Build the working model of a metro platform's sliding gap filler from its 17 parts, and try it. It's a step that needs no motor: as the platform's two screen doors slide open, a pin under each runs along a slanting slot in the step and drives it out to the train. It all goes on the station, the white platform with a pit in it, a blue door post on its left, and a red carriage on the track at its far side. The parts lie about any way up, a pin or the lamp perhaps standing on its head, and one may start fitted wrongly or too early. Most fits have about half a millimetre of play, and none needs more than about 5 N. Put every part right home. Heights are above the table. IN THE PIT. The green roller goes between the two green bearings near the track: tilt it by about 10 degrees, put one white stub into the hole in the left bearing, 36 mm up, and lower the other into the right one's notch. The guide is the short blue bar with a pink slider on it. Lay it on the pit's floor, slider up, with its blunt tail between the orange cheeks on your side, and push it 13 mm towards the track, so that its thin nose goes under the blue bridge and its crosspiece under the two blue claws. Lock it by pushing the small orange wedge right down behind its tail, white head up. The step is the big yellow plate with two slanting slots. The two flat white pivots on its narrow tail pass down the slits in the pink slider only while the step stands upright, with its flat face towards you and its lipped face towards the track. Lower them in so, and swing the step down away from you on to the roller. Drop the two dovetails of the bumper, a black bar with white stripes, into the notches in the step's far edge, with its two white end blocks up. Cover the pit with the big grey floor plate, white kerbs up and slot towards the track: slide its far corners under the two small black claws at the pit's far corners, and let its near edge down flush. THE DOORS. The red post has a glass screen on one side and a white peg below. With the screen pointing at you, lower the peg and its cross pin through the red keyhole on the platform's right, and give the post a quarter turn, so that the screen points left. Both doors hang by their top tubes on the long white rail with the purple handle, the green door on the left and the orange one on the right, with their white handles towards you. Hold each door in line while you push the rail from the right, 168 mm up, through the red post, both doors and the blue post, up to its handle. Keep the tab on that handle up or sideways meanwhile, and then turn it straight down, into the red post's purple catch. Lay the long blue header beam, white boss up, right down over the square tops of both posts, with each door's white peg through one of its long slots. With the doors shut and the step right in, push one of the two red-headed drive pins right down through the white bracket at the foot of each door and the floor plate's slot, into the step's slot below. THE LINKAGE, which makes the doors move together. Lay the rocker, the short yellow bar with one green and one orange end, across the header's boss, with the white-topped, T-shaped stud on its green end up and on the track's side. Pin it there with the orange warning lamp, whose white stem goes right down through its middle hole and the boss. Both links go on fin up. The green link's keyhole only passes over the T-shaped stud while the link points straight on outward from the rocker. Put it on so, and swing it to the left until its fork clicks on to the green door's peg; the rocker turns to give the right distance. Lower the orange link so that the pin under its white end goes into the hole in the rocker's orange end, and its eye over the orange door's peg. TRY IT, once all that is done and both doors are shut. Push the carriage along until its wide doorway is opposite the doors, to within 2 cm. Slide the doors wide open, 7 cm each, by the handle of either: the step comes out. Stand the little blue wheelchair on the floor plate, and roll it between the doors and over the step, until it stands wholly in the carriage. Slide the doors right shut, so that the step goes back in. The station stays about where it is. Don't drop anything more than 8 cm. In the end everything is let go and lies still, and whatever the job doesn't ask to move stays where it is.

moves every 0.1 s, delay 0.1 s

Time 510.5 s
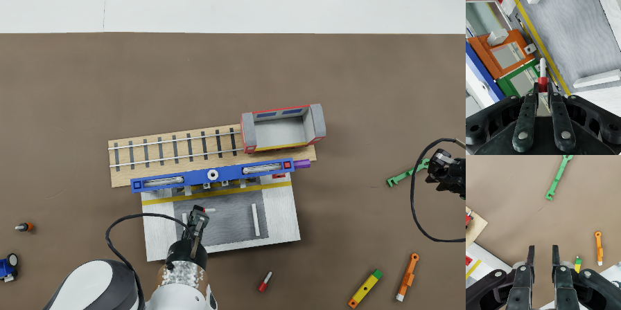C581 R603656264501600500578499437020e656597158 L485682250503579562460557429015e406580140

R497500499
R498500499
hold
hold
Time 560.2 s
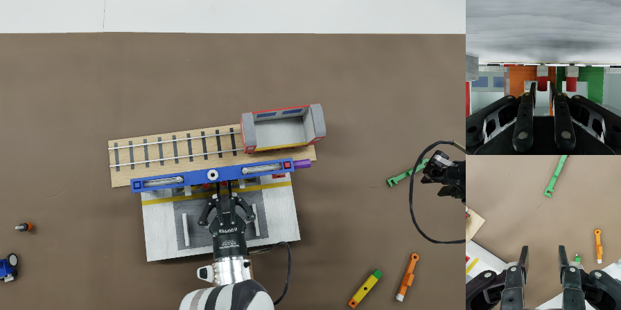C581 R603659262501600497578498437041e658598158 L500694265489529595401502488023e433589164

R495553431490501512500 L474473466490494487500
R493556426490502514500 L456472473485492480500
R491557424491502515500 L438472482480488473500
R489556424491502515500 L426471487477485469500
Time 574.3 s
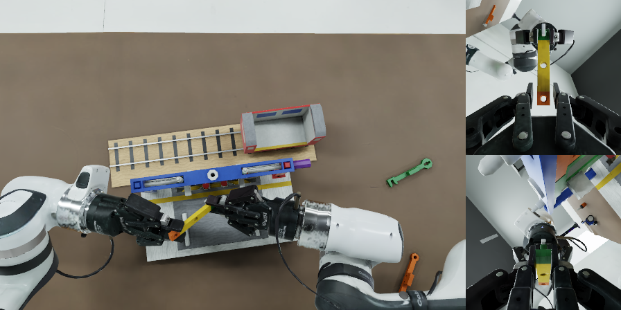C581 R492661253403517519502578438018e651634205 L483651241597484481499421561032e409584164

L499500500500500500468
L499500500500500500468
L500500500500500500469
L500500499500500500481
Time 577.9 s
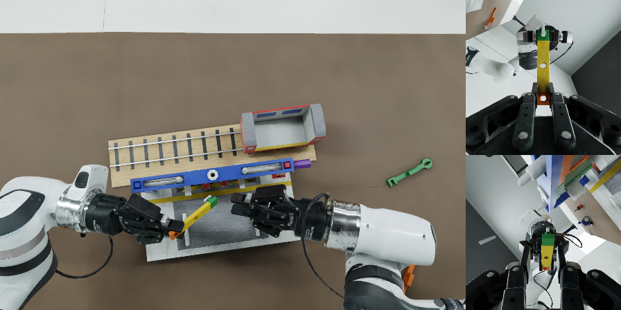C581 R511658254405524518508578439031e667635190 L483652243598488484500420560018e407583161

R587501498498498467500e536468417 L506485504521489519490
R581505500496498465500 L506483500525488524490
R575508502495498464500 L504483498528488526490
R573511506494497462500 L503486497528489528490
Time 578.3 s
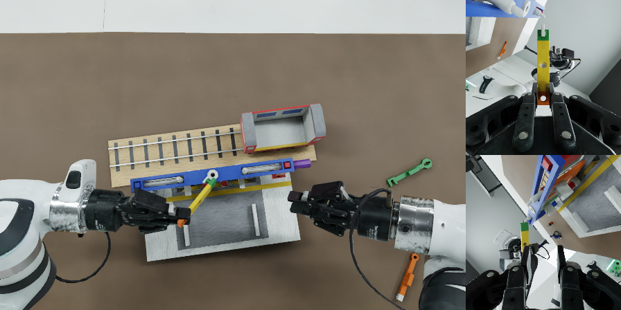C581 R538655255416551517533573441031e679631169 L486649248599513498513410543018e400582148

R572512509494497461500 L503492498528491530490
R573512511494498460500 L503498501527493532490
R574512512494498459500 L504503504525494534490
R575511511494498458500 L503507507524496535490
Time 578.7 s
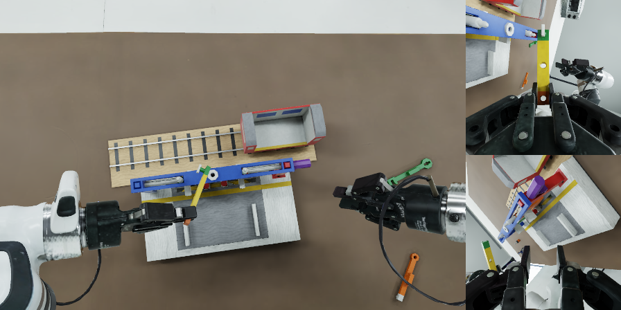C581 R557655257433573512555560442031e680626161 L488646250591539514535409522018e393582135

R577510511494498458500 L503509509523497536490
R577508511493498457500 L502511511521499537490
R579506512494499457500e443429493 L502512513519499537490
R573504511494499459500 L503514515517500537490
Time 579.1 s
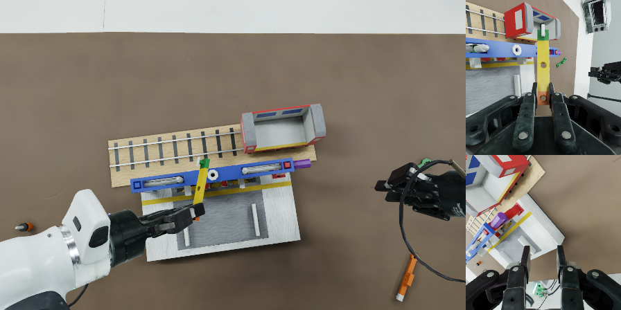C581 R582656260463593504577533445031e673614159 L490648252568567532570428502018e397582128

R567502511495500462500 L503517517515501537490
R553503509496501468500 L504522520513501537490
R542503507497501473500 L505526523511502537490
R528504504498502480500 L506531525509502537490
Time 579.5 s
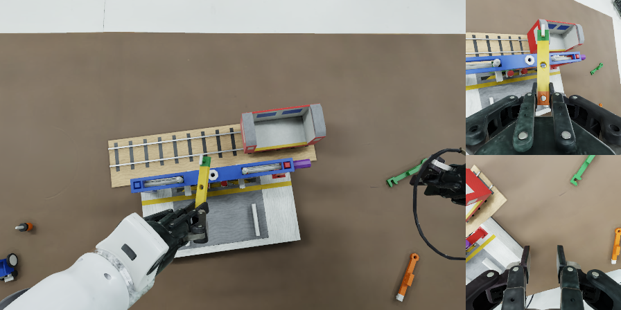C581 R598656263487599501584512447031e665605159 L491651253539581544591460492018e406582126

R518503502498503485500 L507535525506502536490
R511503501498503489500 L505537523503502531490
R509503500499503490500 L504537522501501525490
R508503500499503490500 L501533520500501516490
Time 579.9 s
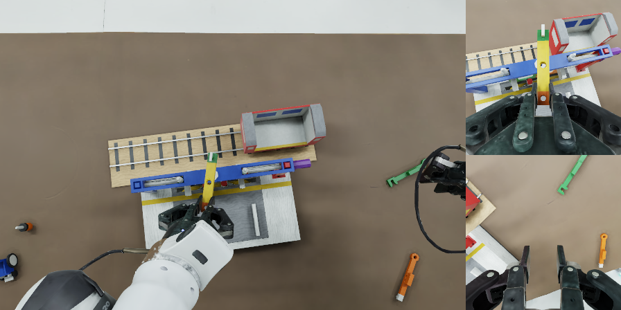C581 R600656264492600501585508448031e662602159 L493660256515585550599489488018e414581130

R507503499499503490500 L499530517499500509490
R506502499499503491500 L497521514499500505490
R505501500499503492500 L497512513499499503490
R503501500500503494500 L498506511
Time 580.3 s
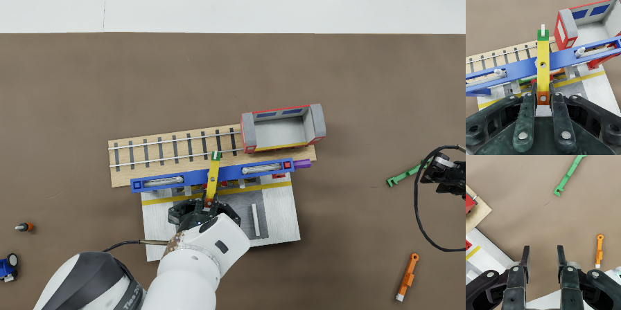C581 R601656264495600500585504447031e661601159 L494667257508587549599498487018e417581137

R502501500500502495500 L498504510
L498504510
L498504510
R498500499 L499504509
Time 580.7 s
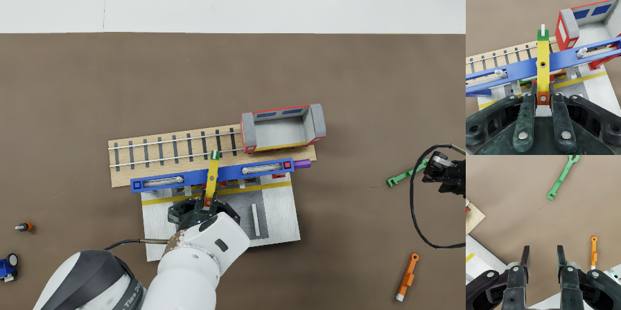C581 R603657264502600500584498446031e657598159 L493668258507586550599499488018e417581138

R497499499 L501504507
R497499499500500503500 L501503504
R497499499500500503500 L501501501
R496500499500500503500 L500500499
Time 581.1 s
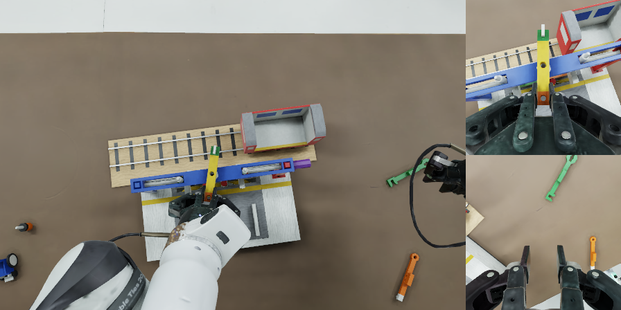C581 R603657264503600500584498445031e656597159 L493669261507587549599499488018e417581140

R495500498500500503500 L499499498
R495500498500499503500 L498498498
R495500498500499503500 L498499498
R495500498500499503500 L498499498
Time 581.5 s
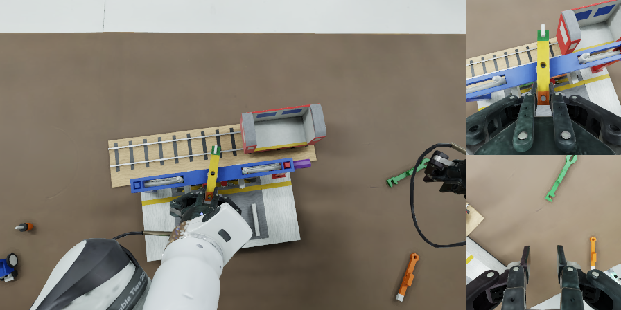C581 R603657264502600500583498445031e656597158 L494669261506587549599499488018e417581141

R496500498 L498499498
R496500498 L498499498
R497501498 L498499498
R498501498 L498499498
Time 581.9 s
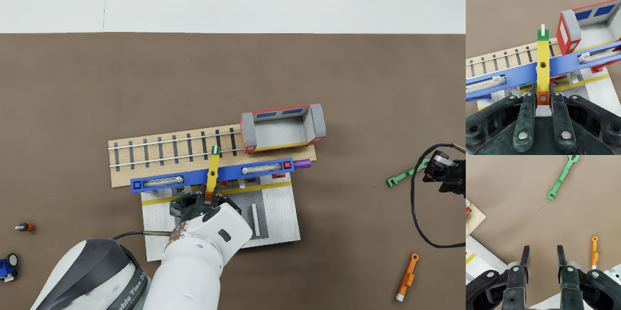C581 R603656264501600500583500445031e657598158 L494669261506587549599499488018e417581141

R498502498 L498499498
R499501499 L498499498
L498499498
L498499498
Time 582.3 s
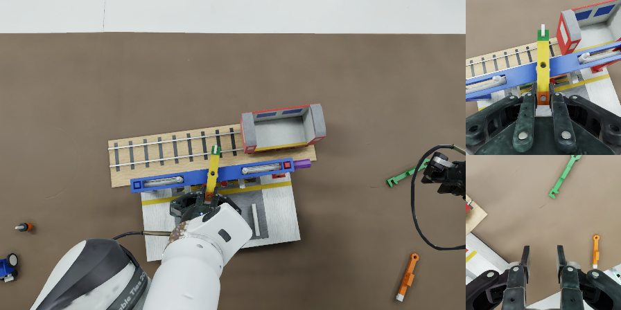C581 R602657264499600500584501446031e658599158 L494669261506587549599499488018e417581141

L498499498
L498500498
L499501499
L499502499
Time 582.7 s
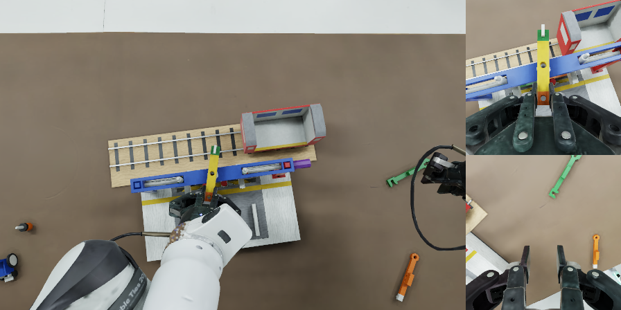C581 R602657264499600500584501446031e658599158 L493668260506587549599500488018e417581140

hold
hold
hold
hold
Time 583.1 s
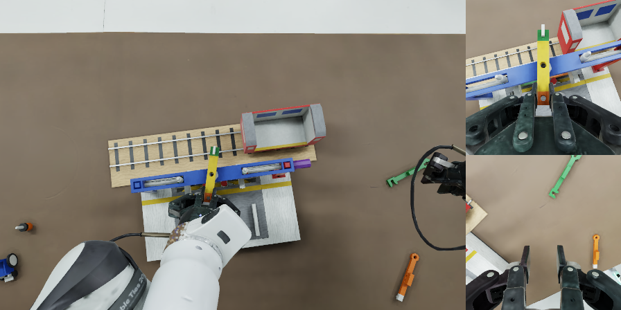C581 R602657264499600500584501446031e658599158 L493669260506587549599500488018e417581140

hold
L502502500
L503505501
L503505501
L503505501
L504505501
L504506502
